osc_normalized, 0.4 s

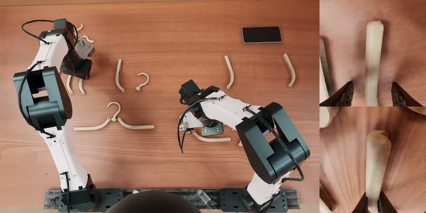R 247 -157 17, 3 -34 -94, 100 5 2, 11. L 442 327 14, 0 0 -100, -32 -95 0, 39. Camera 13 11 930, 31 3 -95, 0 -100 -3

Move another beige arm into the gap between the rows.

[-0.011, -0.013, 0.010, 0.002, -0.005, -0.015, 1.00, 0.000, 0.000, 0.000, 0.000, 0.000, 0.000, 1.00]
